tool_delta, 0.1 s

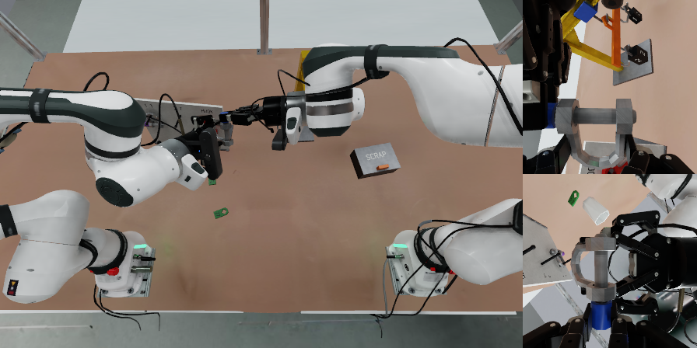R -106 563 386, -97 22 5, -19 -65 -74, 22. L -131 621 370, 41 59 70, 7 74 -67, 60. Camera 935, -1 93 36, 100 1 0

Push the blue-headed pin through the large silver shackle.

R509500498501501500478 L500500500500500500460
